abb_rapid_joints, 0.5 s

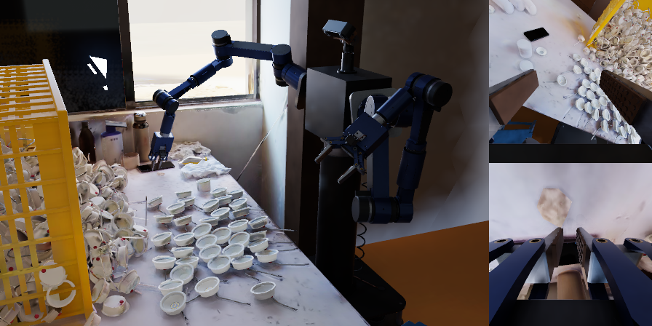R joints -17 33 -69 78 64 -65, 572 -571 32, 21 -34 -92, 97 16 16, 18. L joints -98 -81 -148 111 -132 156, 310 528 369, 76 0 -65, 34 -85 40, 75. Camera 933 1618 845, -32 -88 -34, -94 34 0
T_ROB_R: MoveAbsJ [-17.1,33.0,-69.1,77.7,64.2,-65.1], vmax, fine, tool0;
T_ROB_R: g_MoveTo 17.5;
T_ROB_L: MoveAbsJ [-97.7,-81.0,-148.2,111.3,-131.5,156.4], vmax, fine, tool0;
T_ROB_L: g_MoveTo 75.0;

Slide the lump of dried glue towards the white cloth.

T_ROB_R: MoveAbsJ [-17.0,35.3,-67.9,75.0,67.1,-70.0], vmax, fine, tool0;
